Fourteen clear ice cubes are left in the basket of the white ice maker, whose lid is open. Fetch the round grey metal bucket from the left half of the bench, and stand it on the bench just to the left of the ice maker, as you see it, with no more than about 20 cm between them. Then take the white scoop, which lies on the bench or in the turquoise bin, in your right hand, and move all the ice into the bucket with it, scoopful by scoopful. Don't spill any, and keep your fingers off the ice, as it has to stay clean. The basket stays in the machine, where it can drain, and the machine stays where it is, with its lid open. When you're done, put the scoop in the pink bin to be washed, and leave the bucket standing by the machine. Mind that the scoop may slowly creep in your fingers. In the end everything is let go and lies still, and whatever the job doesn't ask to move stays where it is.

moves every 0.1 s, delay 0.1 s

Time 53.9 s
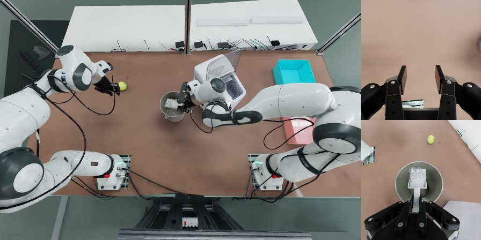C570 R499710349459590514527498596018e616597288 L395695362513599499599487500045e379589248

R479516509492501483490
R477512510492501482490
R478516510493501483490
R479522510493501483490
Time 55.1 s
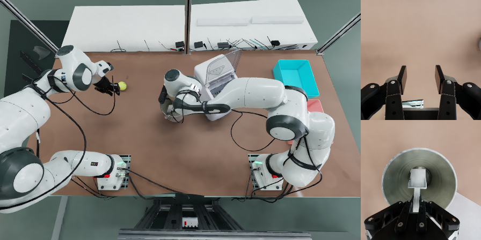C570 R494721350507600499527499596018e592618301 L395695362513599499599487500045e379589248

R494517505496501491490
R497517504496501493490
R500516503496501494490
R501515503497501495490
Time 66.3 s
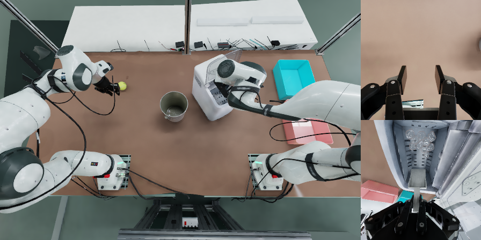C570 R584681375548581535448493585018e632589269 L395695362513599499599487500045e379589248

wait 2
R499504498500499501490
R497509497499499502490
R494519495497499503490
R491529494496499504490
R492533496497498504490
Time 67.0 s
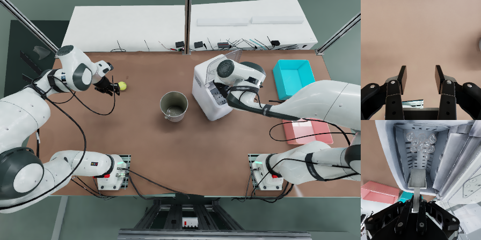C570 R583683374547582533449495586018e631589270 L395695362513599499599487500045e379589248

R494533498498498504490
R497529499498499507490
R500525500497501510490
R502519500495502512490
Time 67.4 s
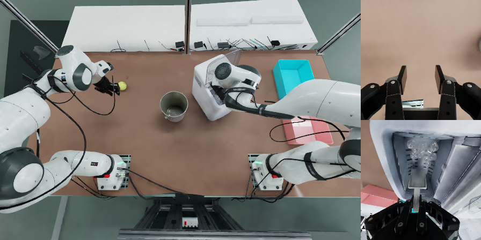C570 R580692373544585530448497586018e630590273 L395695362513599499599487500045e379589248

R503515500494503513490
R503513499494503514490
R502512498495503514490
R502512497495503514490
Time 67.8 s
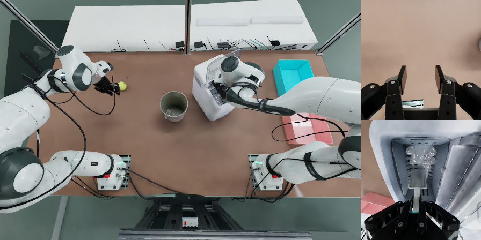C570 R580696372535591521452498588018e630590274 L395695362513599499599487500045e379589248

R502512496496504514490
R503511495496504515490
R503511494496504515490
R504511493497504515490
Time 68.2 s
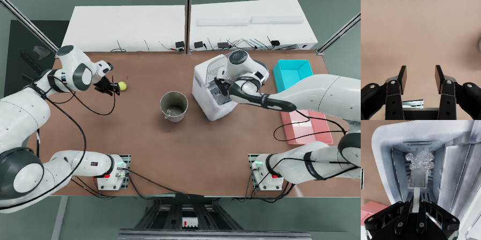C570 R578700371523597512457499590018e631590274 L395695362513599499599487500045e379589248

R504510493497503515490
R500510491498502515490
R497510489498501514490
R496509487498499513490
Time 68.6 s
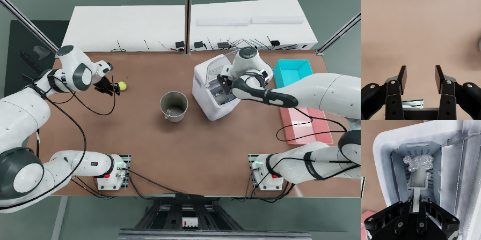C570 R577704371510599505460500592018e632590275 L395695362513599499599487500045e379589248

R496507487498498513490
R500503489497498512490
R504499491496498512490
R504497491495497511490
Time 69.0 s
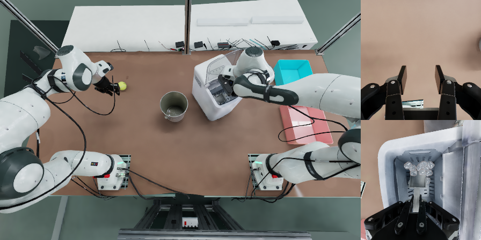C570 R574706368498600498458501591018e633590275 L395695362513599499599487500045e379589248

R503495490494497510490
R505494491494498510490
R507492494494499511490
R508490498495500512490
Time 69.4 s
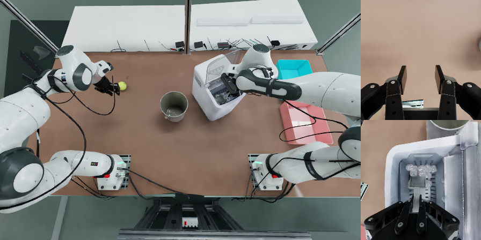C570 R573706366488599490455503589018e634590276 L395695362513599500599487500045e379589248

R509489501496500513490
R509488503497502514490
R508489503498503514490
R508489504499504515490
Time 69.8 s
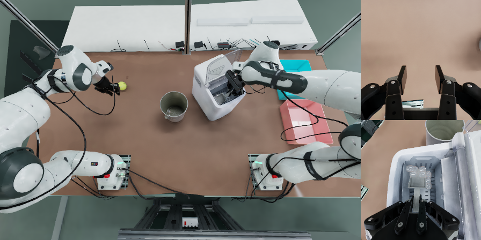C570 R573705367474595485454502589018e635590276 L395695362513599500599487500045e379589248

R508490503499504515490
R509490503499504515490
R509492501499503514490
R506492499499503511490
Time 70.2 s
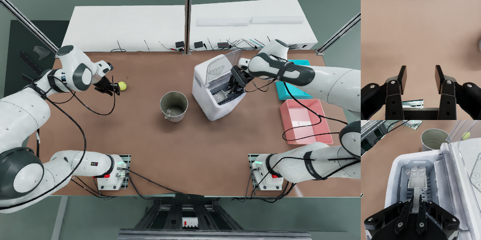C570 R573702369459590483457497590018e636590277 L395695362513599500599487500045e379589248

R502492496500503508490
R502495495500503505490
R503497494500502503490
R503497494
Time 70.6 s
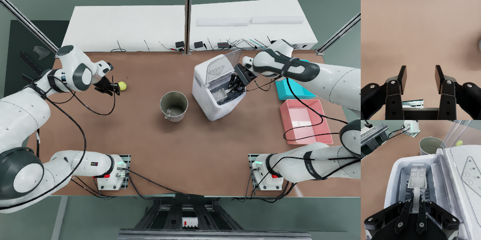C570 R572700370452586483458494590018e637590277 L395695362513599500599487500045e379589248

R503497494
R504498493
R504498493
R504498493
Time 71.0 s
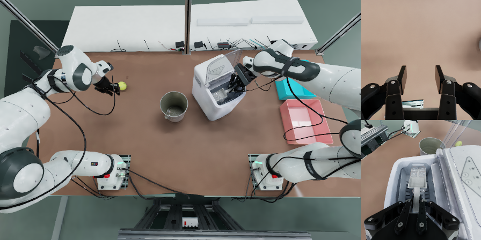C570 R572700370452586483458494591018e637590277 L395695362513599500599487500045e379589248

R503497494
R503497494
R503497494
R503497494
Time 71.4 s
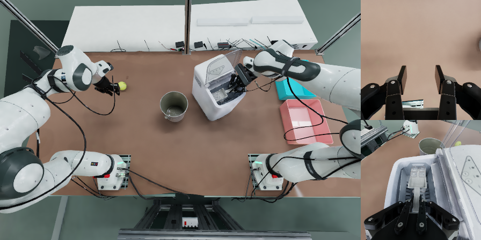C570 R573700370451585483459494591018e637590277 L395695362513599500599487500045e379589248

R502497495
R501498497
hold
hold
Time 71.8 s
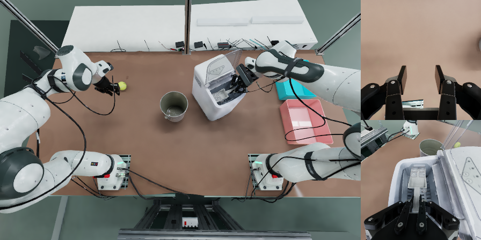C570 R573699369450585484460494591018e638589275 L395695362513599500599487500045e379589248

R499502501
R499502501
R499502501
R499502501
R499502500
R499501500499499500490
R499500499498499501490
R501499501
R504497502
R508492503
R512487505499500501490
R516482509
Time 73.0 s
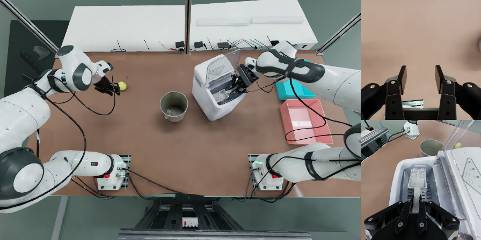C570 R574699368450585483459494591018e638589274 L395695362513599500599487500045e379589248

R521477513499500501490
R521473514498499500490
R521472514496498498490
R518479512497498497490
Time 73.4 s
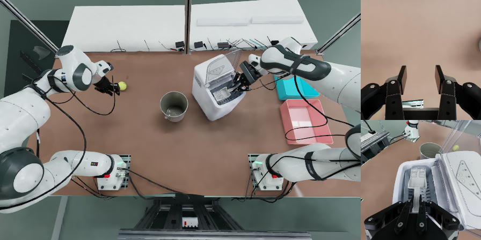C570 R576694369448583482459494591018e639589274 L395695362513599500599487500045e379589248

R516488511498499496490
R515496509499500496490
R515500508498500496490
R516501507498500496490
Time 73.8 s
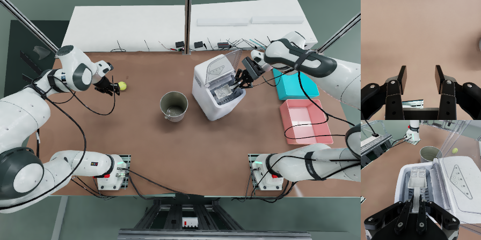C570 R576690370447583481458494590018e640589274 L395695362513599500599487500045e379589248

R516501508498500496490
R513500508499501496490
R507501507499501497490
R502502505
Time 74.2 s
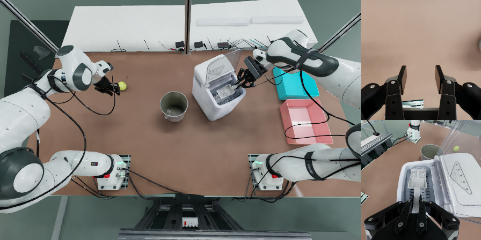C570 R580689371450584480458496590018e640589274 L395695362513599500599487500045e379589248

R499503503
R498503502
R498502501
hold
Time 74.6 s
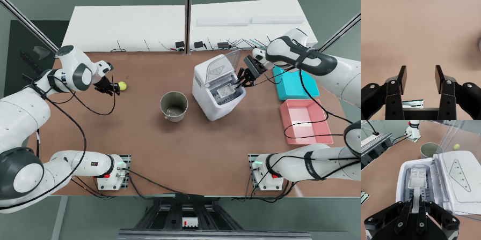C570 R580690373451585480458497591018e639589275 L395695362513599500599487500045e379589248

R499499499
R499498498
R499498498
R499498498
R500499498
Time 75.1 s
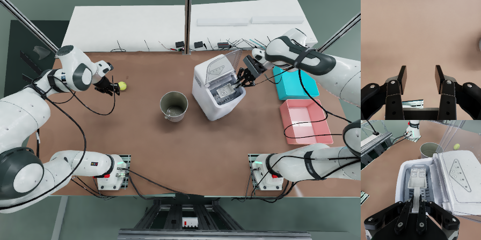C570 R580690373451585479458497591018e639589276 L395695362513599500599487500045e379589248

R500499499
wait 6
R499496498
R498493497499500501490
R492486493498501501490
R486481489497501502490
R475480482498502502490
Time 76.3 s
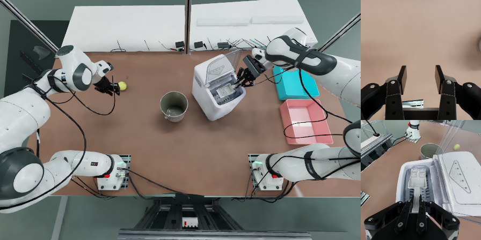C570 R579689372451584479458499591018e639589275 L395695362513599500599487500045e379589248

R467481476498502503490
R470485478498502503490
R467491474498505504490
R465496472498508505490
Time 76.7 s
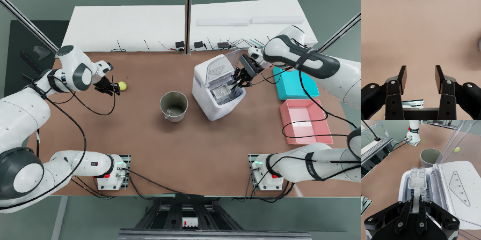C570 R571683367451584477459501591018e640589272 L395695362513599500599487500045e379589248

R467498475499508505490
R463500476500511505490
R459500478500513506490
R464501483501512506490
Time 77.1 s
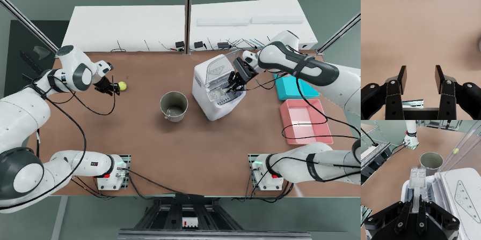C570 R562683360449583479465502594018e640588268 L395695362513599500599487500045e379589248

R463501483501512505490
R461501484501513505490
R466501487500512504490
R463501486500513504490
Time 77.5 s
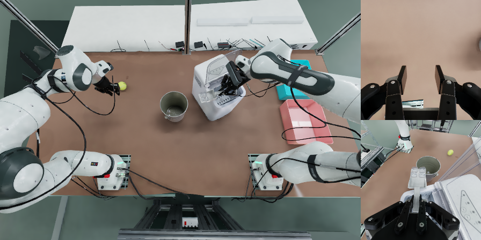C570 R550683356445582485475501597018e640588264 L395695362513599500599487500045e379589248

R460502486500514504490
R465501488501513504490
R463502486501513504490
R461502486500514504490
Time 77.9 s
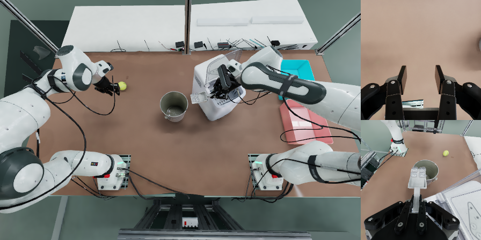C570 R539683352444582491485501599018e639588263 L395695362513599500599487500045e379589248

R467502489500512504490
R464503492500513503490
R461505496500513503490
R461507500500513503490
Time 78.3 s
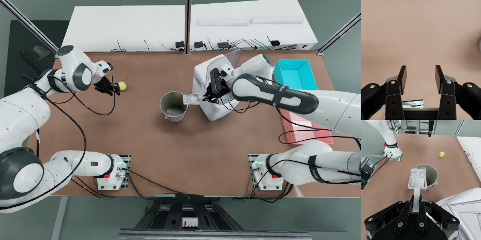C570 R528682348442581498496500600018e637588262 L395695362513599500599487500045e379589248

R456512504499513502490
R453515509499513502490
R453515513499512501490
R451518516499511500490
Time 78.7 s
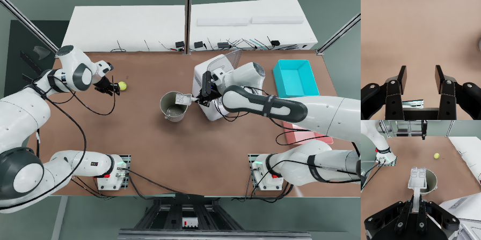C570 R517683345441581506509500600018e634589264 L395695362513599500599487500045e379589248

R449520518499512500490
R460518517500509500490
R465525514499508499490
R470531513499508498490
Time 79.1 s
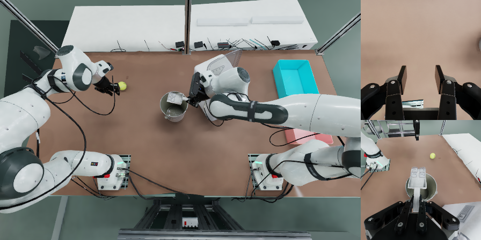C570 R505686347443581511519500598018e626590271 L395695362513599500599487500045e379589248

R473540512499508496490
R474548510498507494490
R479543509498505496490
R482544511498504496490
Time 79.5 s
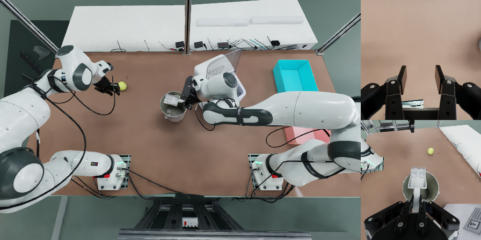C570 R499696348449585514526500597018e620593277 L395695362513599500599487500045e379589248

R486545513499502496490
R488545512498502494490
R489544511498501493490
R488535510496501488490
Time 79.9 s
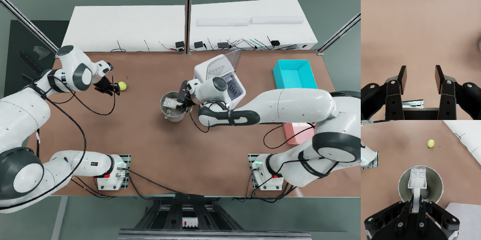C570 R497707349454588513528500596018e613596283 L395695362513599500599487500045e379589248

R489527508495500484490
R488519509494500481490
R486515510494501481490
R487519510494501481490
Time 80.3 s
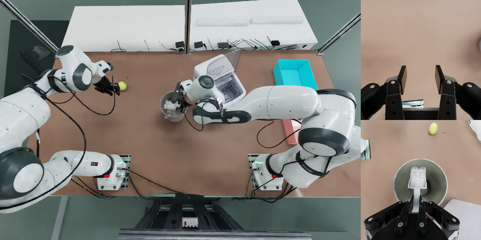C570 R496713349470595509528499596018e607600287 L395695362513599500599487500045e379589248

R487524510494500482490
R488529509494500482490
R488531509494500483490
R487532509495500483490
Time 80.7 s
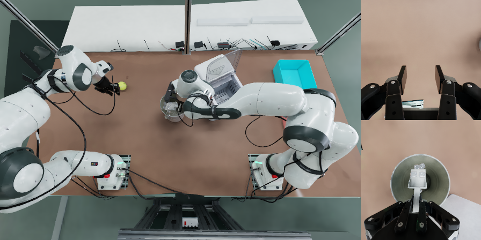C570 R495715349488599504528500596018e599606291 L395695362513599500599487500045e379589248

R486531509495500484490
R487527508496500488490
R488524508496500488490
R491522507496499487490
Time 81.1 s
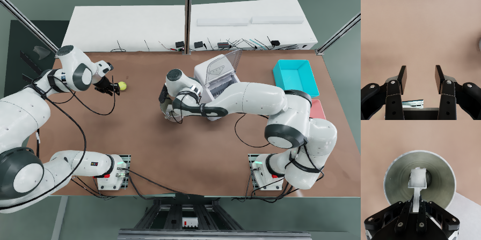C570 R493720350503600500529499596018e590615295 L395695362513599500599487500045e379589248

R496518505496499488490
R498517504497499490490
R501516502497500492490
R504515501497500492490
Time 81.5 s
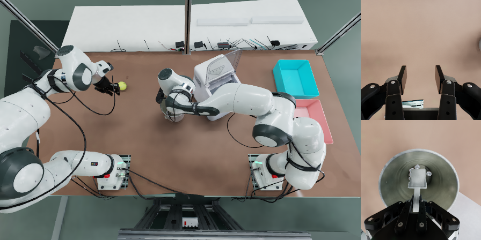C570 R493722351514599497529499596018e584623297 L395695362513599500599487500045e379589248

R504513501497499494490
R501513501498499496490
R499513502499499498490
R499513501
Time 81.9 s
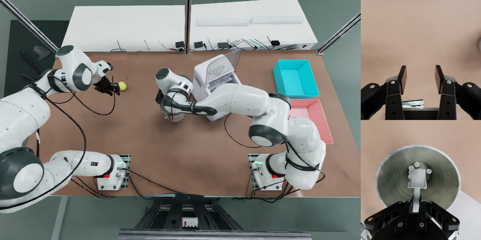C570 R494722350519598495529499596018e583626297 L395695362513599500599487500045e379589248

R500513501
R500513501
R499512501
R499509501
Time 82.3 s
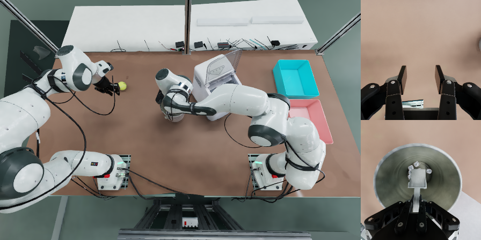C570 R494724351519598495529499596018e582627298 L395695362513599500599487500045e379589248

R499505501
hold
R500497500
R501496500
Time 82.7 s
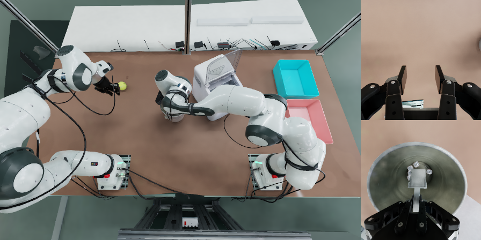C570 R494726351520598495529499596018e581629298 L395695362513599500599487500045e379589248

R501497500
R501499499
R502500499
R502500499
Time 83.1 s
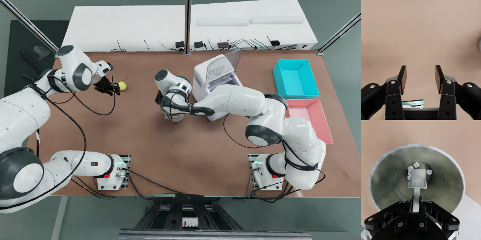C570 R494726351520598495528499596018e581629298 L395695362513599500599487500045e379589248

R502500499
R502500499
R502500499
R502500499
R502500499
R502500499
R502500499
R501500499
R501499499
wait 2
R501492499
R502486499
R503468498
R505453497
R506437497500499502490
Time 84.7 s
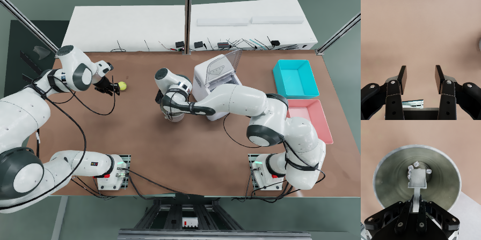C570 R494722351520598495528499596018e582627297 L395695362513599500599487500045e379589248

R506428498500499503490
R506423498500498504490
R506424498500498505490
R506431498500497505490
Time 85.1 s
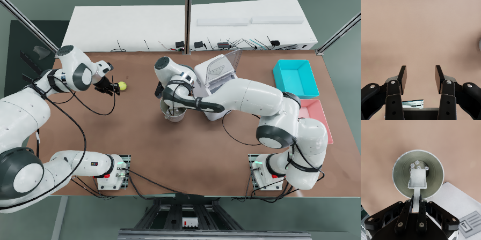C570 R497700351518598497527498596018e587619295 L395695362513599500599487500045e379589248

R506438498499496505490
R510450498498494501490
R513460498497494498490
R519466499496492493490
